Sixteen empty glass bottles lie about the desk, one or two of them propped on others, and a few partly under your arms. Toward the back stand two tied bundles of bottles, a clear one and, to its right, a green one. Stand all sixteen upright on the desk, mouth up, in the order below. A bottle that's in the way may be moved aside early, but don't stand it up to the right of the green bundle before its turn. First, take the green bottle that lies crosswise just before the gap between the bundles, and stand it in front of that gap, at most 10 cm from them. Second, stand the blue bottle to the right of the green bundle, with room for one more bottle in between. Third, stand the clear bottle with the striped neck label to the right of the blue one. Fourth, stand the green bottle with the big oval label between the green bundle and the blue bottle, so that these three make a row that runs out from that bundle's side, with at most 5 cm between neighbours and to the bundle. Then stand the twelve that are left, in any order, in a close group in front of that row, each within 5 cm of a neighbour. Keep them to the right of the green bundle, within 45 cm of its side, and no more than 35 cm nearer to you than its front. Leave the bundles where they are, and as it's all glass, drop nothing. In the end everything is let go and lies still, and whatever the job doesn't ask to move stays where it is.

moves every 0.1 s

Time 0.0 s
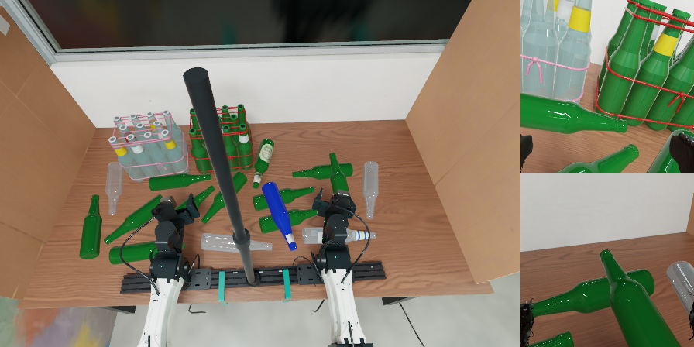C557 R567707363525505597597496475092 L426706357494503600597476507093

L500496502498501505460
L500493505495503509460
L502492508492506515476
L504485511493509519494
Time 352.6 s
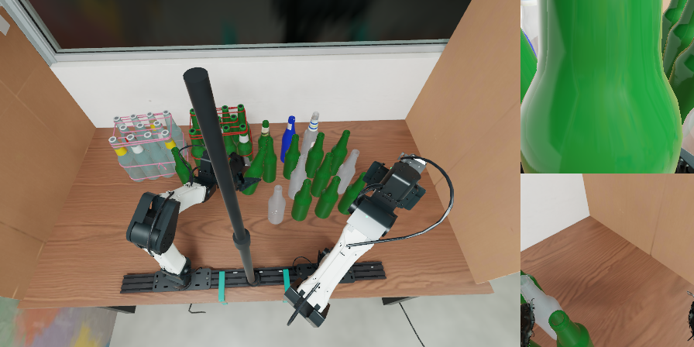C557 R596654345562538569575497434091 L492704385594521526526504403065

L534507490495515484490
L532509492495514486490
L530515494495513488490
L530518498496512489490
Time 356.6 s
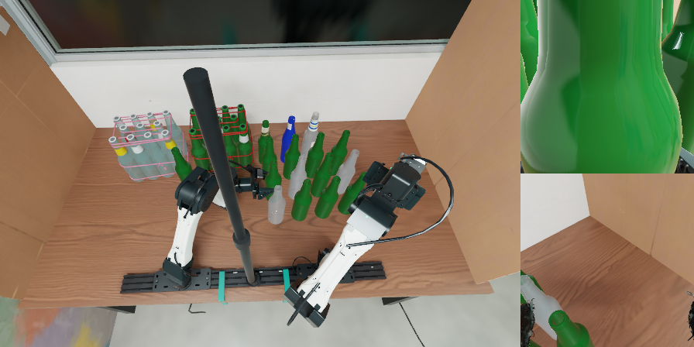C557 R596654345562538569575497434091 L512723385600492501502502400066

L499505499499499501524
L499505499499499501520
L500493500
L500489500
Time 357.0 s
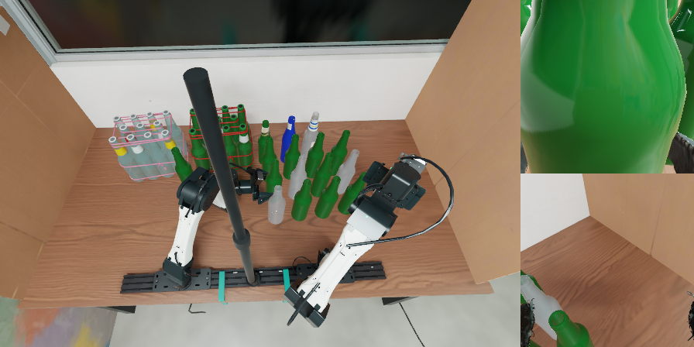C557 R596654345562538569575497434091 L512727385600495502502499400087

L500489500
L494482503503499498500
L488474506504498498500
L481469504505499498500
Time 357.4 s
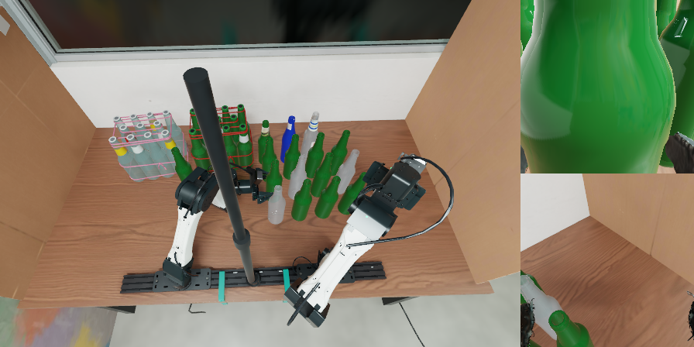C557 R596654345562538569575497434091 L511725385600494503503500400087

L473468504505499498500
L468473501504500498500
L466478497
L465480494501503500505
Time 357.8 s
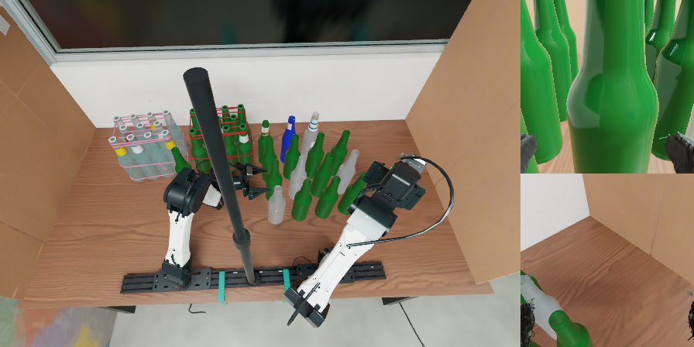C557 R596654345562538569575497434091 L501718386600493507507502400089

L465478493500504500505
L476482493501504500500
L478481492500504500500
L475480492499504500500
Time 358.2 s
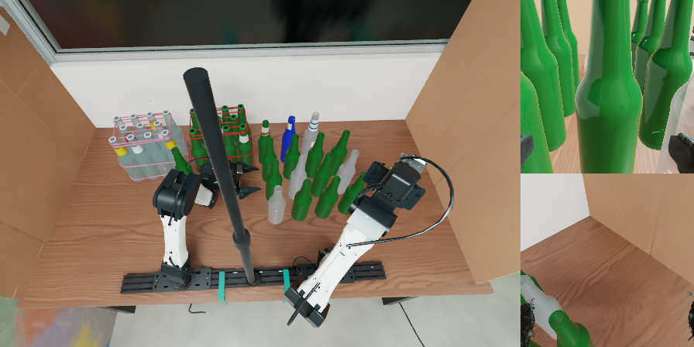C557 R596654345562538569575497434091 L493714385600494506506501400092

L472471493500504500500
L474466494500504500500
L484474493500504500500
L491484494501504499500
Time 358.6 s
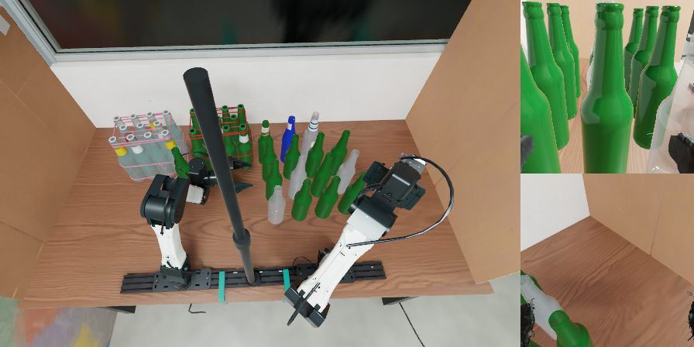C557 R596654345562538569575497434091 L486706384600494505505501400092

L496493495500503500500
L496496497
L496496498
L496494498
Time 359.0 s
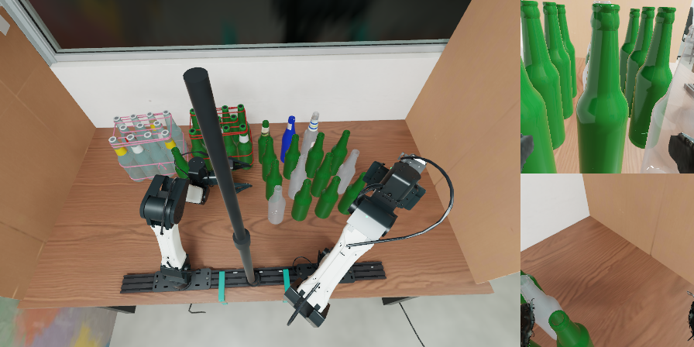C557 R596654345562538569575497434091 L486706383600494504504499400092

L497494498
L498496499
L499498500
hold
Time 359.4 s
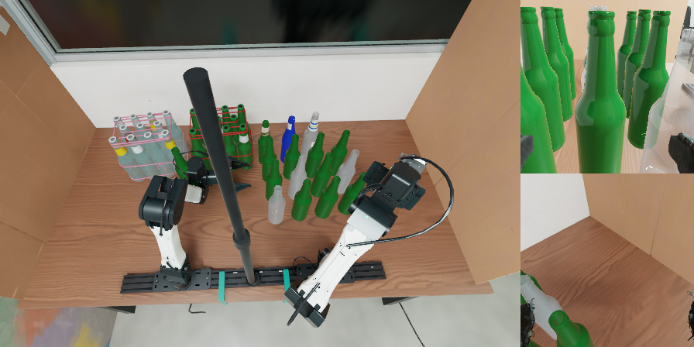C557 R596654345562538569575497434091 L485705383600494503503501400092

hold
hold
hold
hold
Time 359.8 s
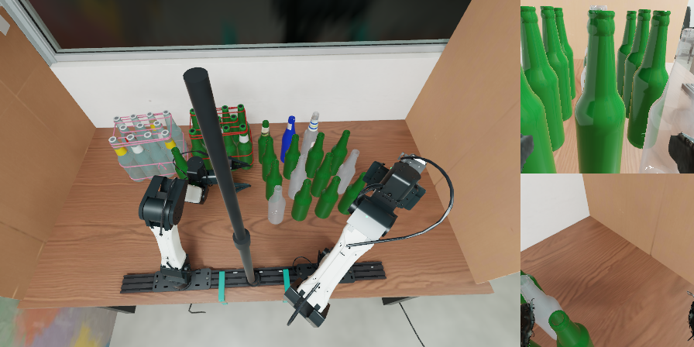C557 R596654345562538569575497434091 L485705383600494502503500400092

hold
hold
hold
hold
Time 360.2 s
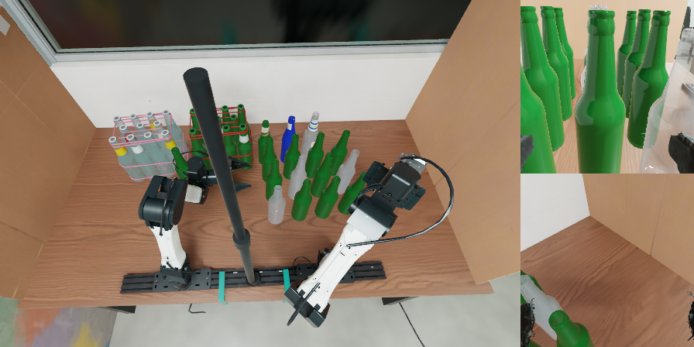C557 R596654345562538569575497434091 L485705383600494503503500400092

hold
hold
hold
hold
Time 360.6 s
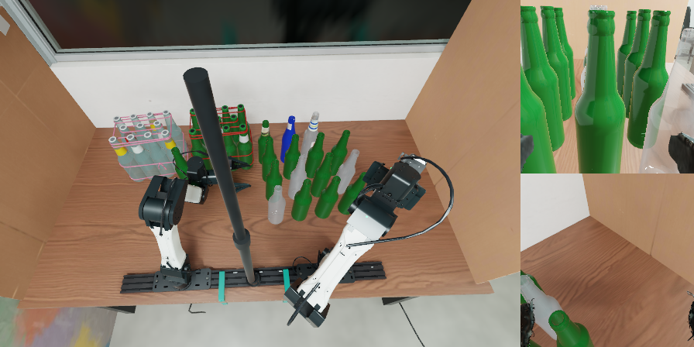C557 R596654345562538569575497434091 L485705383600494503503500400092

done
